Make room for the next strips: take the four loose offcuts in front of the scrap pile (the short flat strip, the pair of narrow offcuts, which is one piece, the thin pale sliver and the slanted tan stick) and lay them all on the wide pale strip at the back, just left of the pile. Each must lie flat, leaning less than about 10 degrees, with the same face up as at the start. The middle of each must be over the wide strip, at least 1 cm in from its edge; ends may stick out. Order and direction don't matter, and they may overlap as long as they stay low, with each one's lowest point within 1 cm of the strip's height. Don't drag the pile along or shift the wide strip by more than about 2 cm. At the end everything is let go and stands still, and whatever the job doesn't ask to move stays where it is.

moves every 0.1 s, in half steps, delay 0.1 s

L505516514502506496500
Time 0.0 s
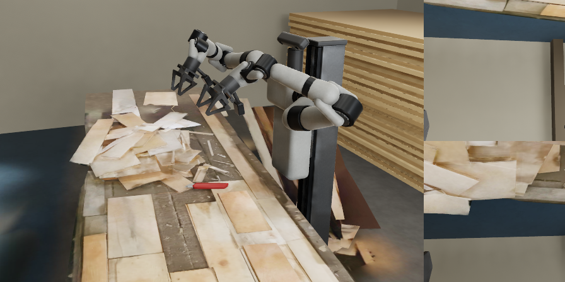C520 R464620715450584479534497406089e514605803 L490617644426562475535504406089e600607611

L510530525503510492500
L515548541505518486500
L517556549505522482500
L512540533505514488500
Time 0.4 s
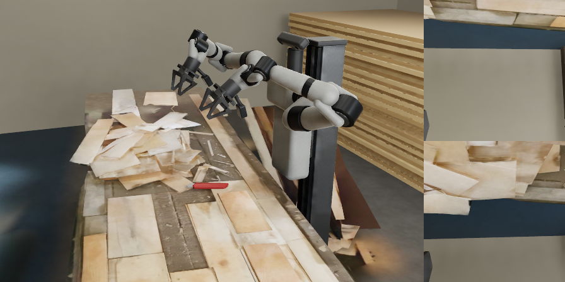C520 R464620715450584479534497406089e514605803 L492622649428566481528503404089e599608611

L512544535505516486495e488512501
L517552543505524480495e482510501
L512548535505518482500
L512546533503518482490
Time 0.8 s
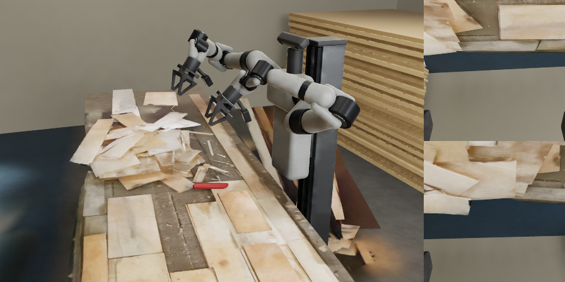C520 R464620715450584479534497406089e514605803 L496631656433574491515501401084e597608612

L515548543505524480490
L520558551502530476486
L517556549500530476492
L517556545498528476487
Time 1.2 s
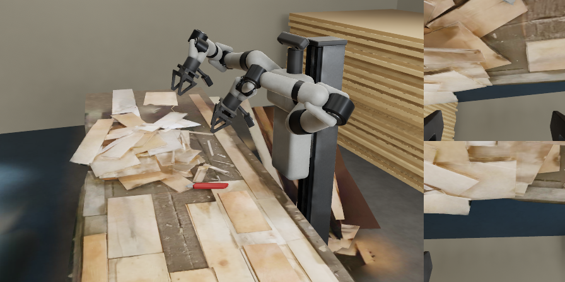C520 R464620715450584479534497406089e514605803 L499641664444583502497501400067e592606611

L517556545497528478492
L519558547497530478486
L519558549495532478491
L510536529497518486495
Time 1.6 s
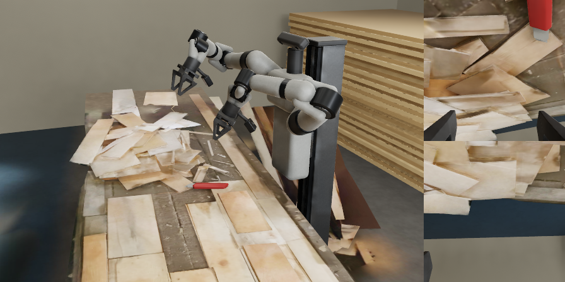C520 R464620715450584479534497406089e514605803 L503652674458590509476499403049e584601612

L510536529497518490491
L513546537497524488491
L516542535497520488500
L515540537500520496500
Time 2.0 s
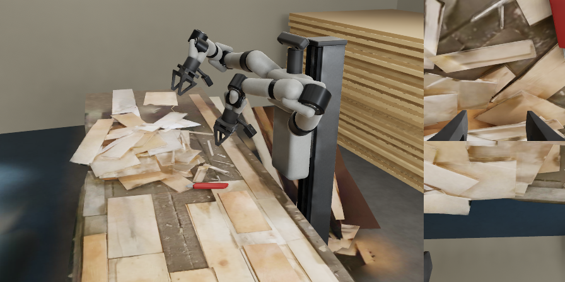C520 R464620715450584479534497406089e514605803 L505660680467594512462498408038e576599614

L513544541502524500500
L521552543502524496500e471496510
L519546541502520498500e471488510
L512538533500516500500
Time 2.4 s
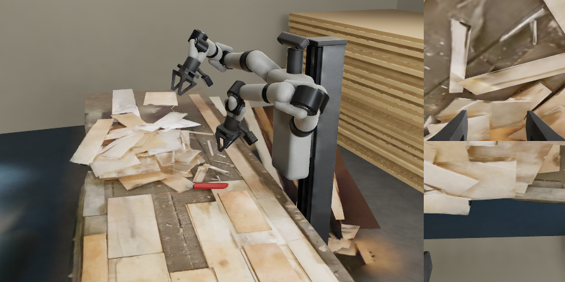C520 R464620715450584479534497406089e514605803 L508669687470594517448499415038e570601616

L510534529502514498500
L512530525502512498500
L509520517502506498500e485486509
L507516516502506498500e487480509
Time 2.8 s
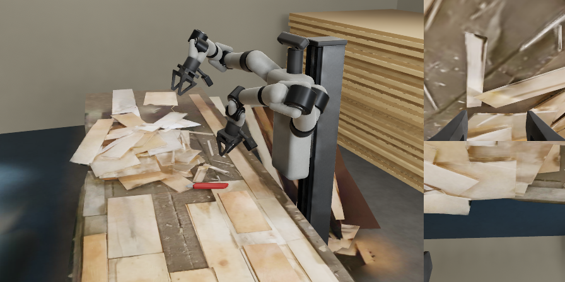C520 R464620715450584479534497406089e514605803 L510675692472594519441499419038e566600617

L503514512
L503514512502504500500
L507516510
L507518512502504498500e486488507
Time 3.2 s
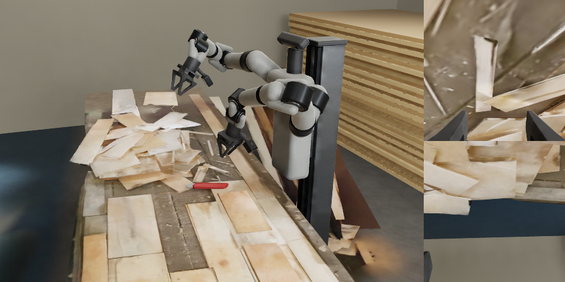C520 R464620715450584479534497406089e514605803 L510677693472594520438498421038e564598618

L507518512e485484511
L505512508500504500500
L500504506
L502504504
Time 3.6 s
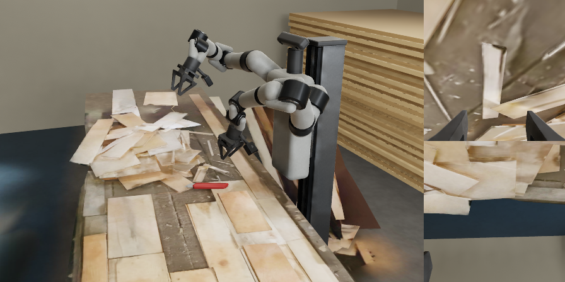C520 R464620715450584479534497406089e514605803 L511679695473594521436499423038e562597619

L502502504
hold
L500502504
L502502504
hold
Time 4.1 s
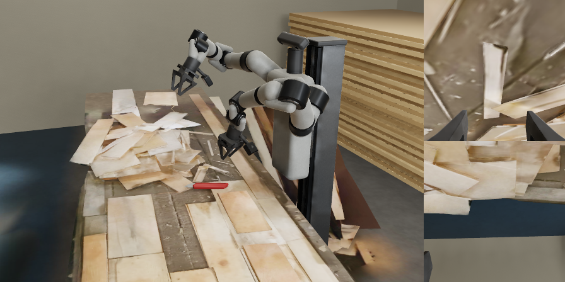C520 R464620715450584479534497406089e514605803 L511679695473594521436499423038e562597619

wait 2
L498506502500502500500
L496512502
L496516504500502498500
L494514504500504500500
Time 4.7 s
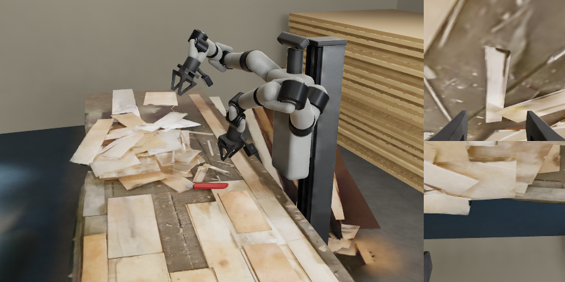C520 R464620715450584479534497406089e514605803 L511681696474594521435499424038e561597620

L492508503e489490509
L494508502e489488509
L494510502498504500500
L496512502
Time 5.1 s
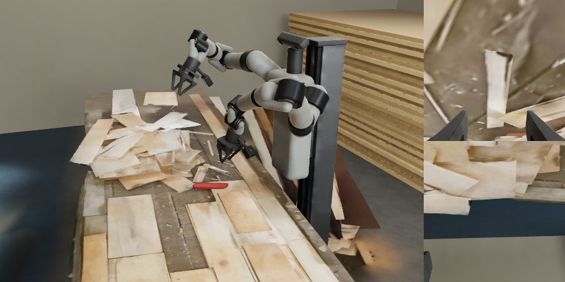C520 R464620715450584479534497406089e514605803 L511683697474594522434500425038e559597621

L494514502500504500500
L492508503
L494510502
L492512503e487494509
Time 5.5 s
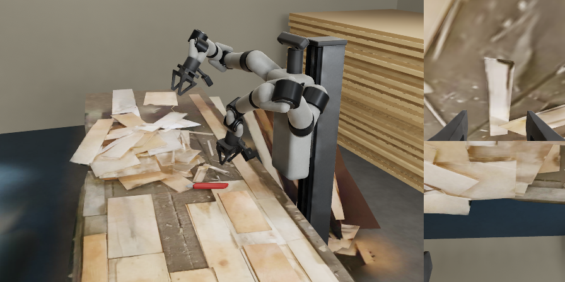C520 R464620715450584479534497406089e514605803 L510686697475594522432499427038e557597622

L492514503500502500500e485494511
L494512502
L494506502
L492508503
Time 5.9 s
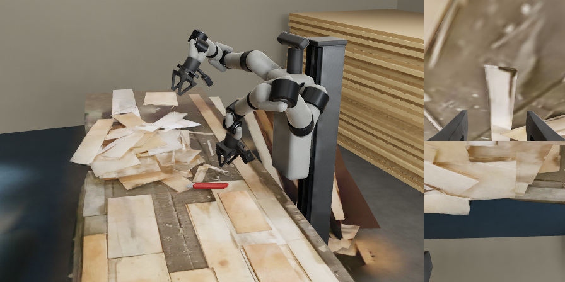C520 R464620715450584479534497406089e514605803 L510688698476594523431500427038e555597623

L490512503
L492514503
L492514503
L492510501
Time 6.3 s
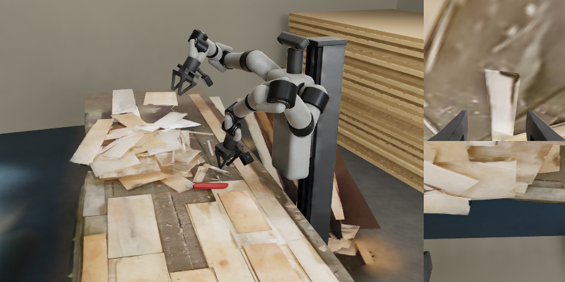C520 R464620715450584479534497406089e514605803 L509691699476594523431500428038e553598624

L492508499e490494507
L494508498e492492507
L496506498
L498506500
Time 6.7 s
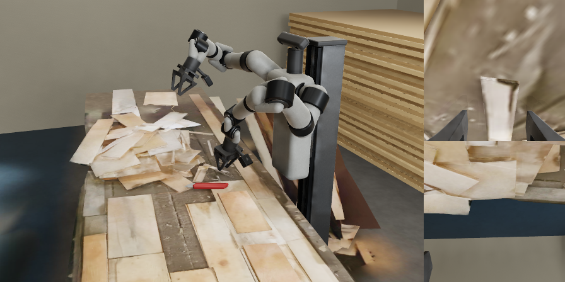C520 R464620715450584479534497406089e514605803 L508692699476594523432500427038e552598624

L498506498
L498506498
L498506500
L498506500
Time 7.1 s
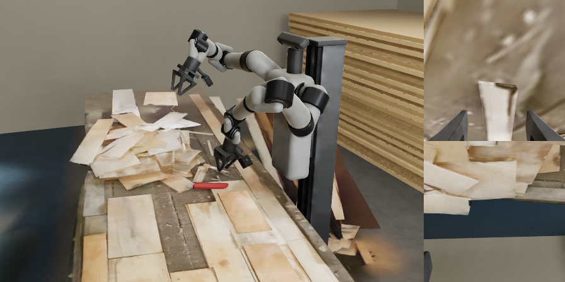C520 R464620715450584479534497406089e514605803 L508693699475594523431500427038e551598625

L498506500
L496506498
L498506498
L500500500
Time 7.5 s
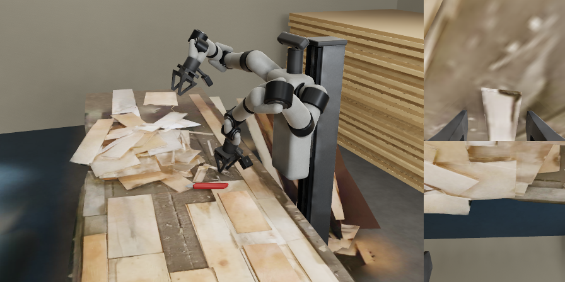C520 R464620715450584479534497406089e514605803 L509694699476594523431500427038e551599625

hold
L500498500
L500496498
hold
L500500500500500500492
L500504500500500500492
L498504498500500500485
L498502498500500500485
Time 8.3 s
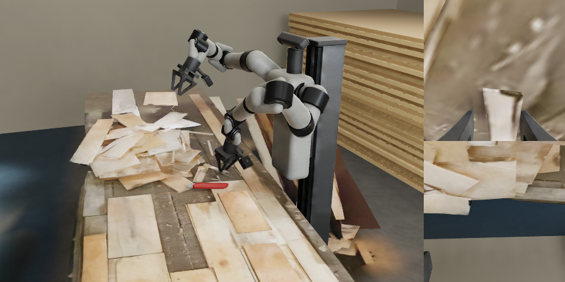C520 R464620715450584479534497406089e514605803 L509694699476594523431500427027e551598625

L510490499494500494485
L522478502487500487488
L524480504489502491492
L514488503494500500492
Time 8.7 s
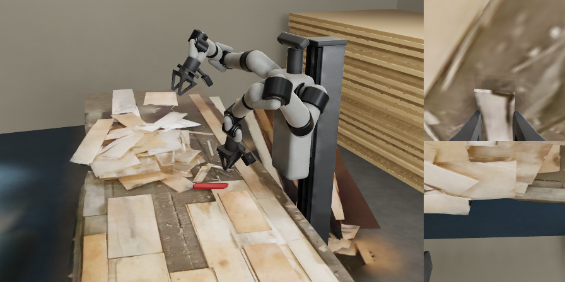C520 R464620715450584479534497406089e514605803 L512692699481596520431502427020e550596626

L512498501498500500492
L508480501
L500462500e519496489
L498468502e515498491
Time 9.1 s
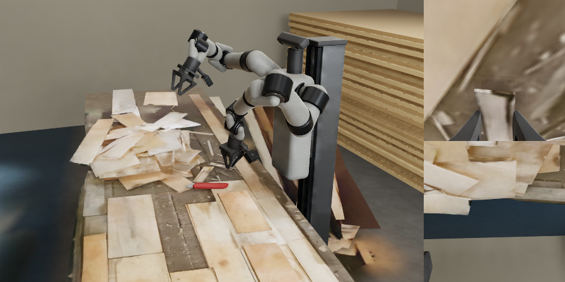C520 R464620715450584479534497406089e514605803 L515690700483597518431501428020e550594627

L496488500
L494498498
L494498498
L494496498
L496496498
L496498498
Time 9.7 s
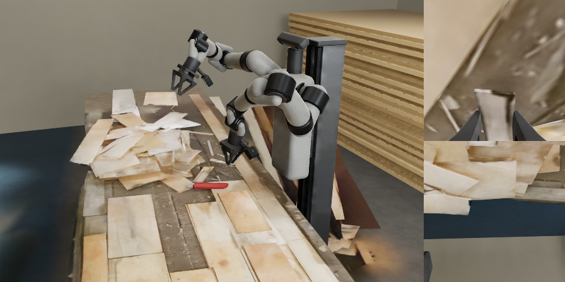C520 R464620715450584479534497406089e514605803 L515688700482597518431501428020e552594626

hold
hold
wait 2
L489492483
L480482465
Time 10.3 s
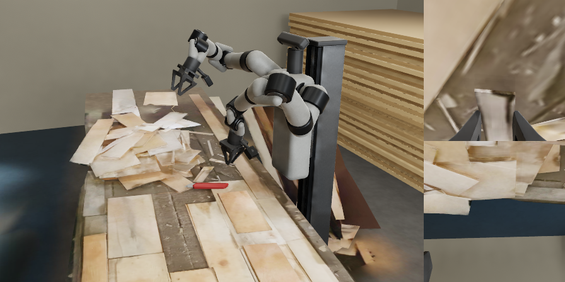C520 R464620715450584479534497406089e514605803 L515687699482597518431500428020e553594626

L470476448500492502490
L466474440500486504490
L473478450502488502490
L472480448502488502490
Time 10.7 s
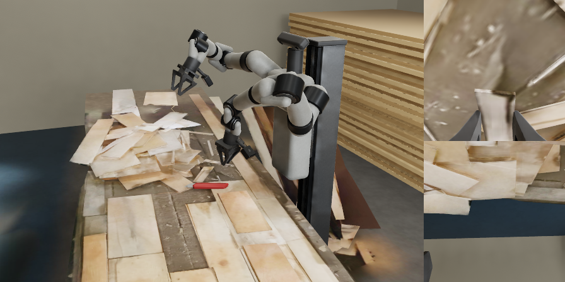C520 R464620715450584479534497406089e514605803 L510684689480597517435500424020e559593622

L472482440502484502490
L469482434502482504490
L470482436502482504490
L469484434502480504490
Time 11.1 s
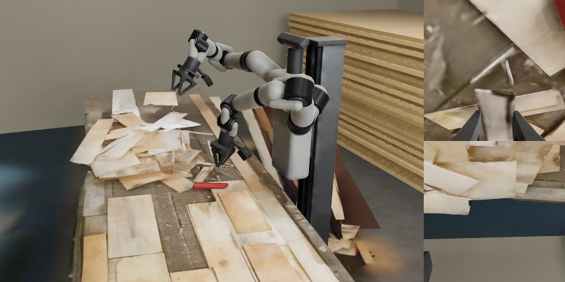C520 R464620715450584479534497406089e514605803 L504681677477596515444500417020e566595617

L472486438502480504490
L470488438502480504490
L468492436500480504490
L468492438500480504490
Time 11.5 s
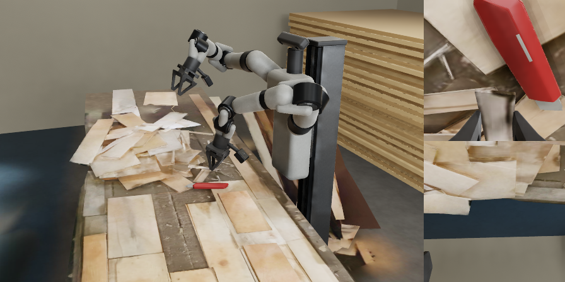C520 R464620715450584479534497406089e514605803 L498678664473595513457500410020e571598614

L468496438500480502490
L466498436500478502490
L468498440500480504490
L466500442500480504490
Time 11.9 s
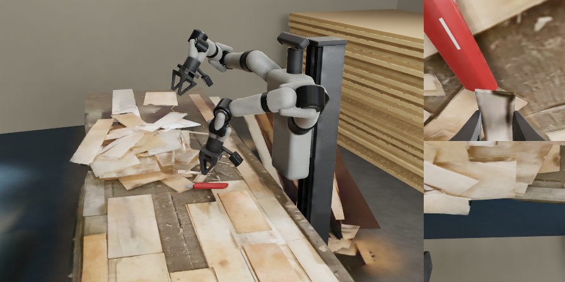C520 R464620715450584479534497406089e514605803 L491677651469595509471500404020e573599613

L462504438500478504490e488488503
L462508442500478502490e482482507
L459504451498482502490
L453500451500482504490
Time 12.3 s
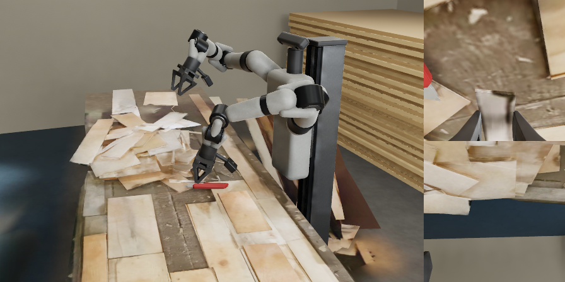C520 R464620715450584479534497406089e514605803 L484679638467594503487499401020e571599613

L459508451500482502490
L461516453502482502490
L457518455502482502490e459486517
L457520453500482502490e455484521
